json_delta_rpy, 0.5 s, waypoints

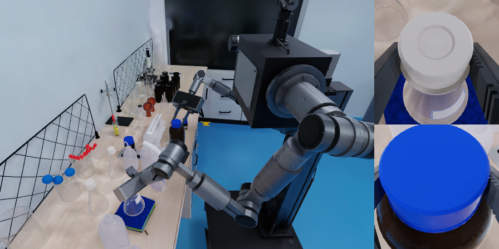R 417 -232 178, 45 64 -63, 81 -58 0, 53. L 592 161 176, 47 -49 -73, -71 -70 1, 36. Base. Camera 402 694 806, -3 -82 -56, -100 4 0

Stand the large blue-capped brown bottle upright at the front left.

{"right": {"position": {"x": -3.1, "y": 0.5, "z": -16.6}, "grip": 0.12}, "left": {"position": {"x": -0.1, "y": 0.0, "z": 0.0}, "rotation": {"roll": 0.4, "pitch": 0.0, "yaw": 0.1}, "grip": 0.00}}
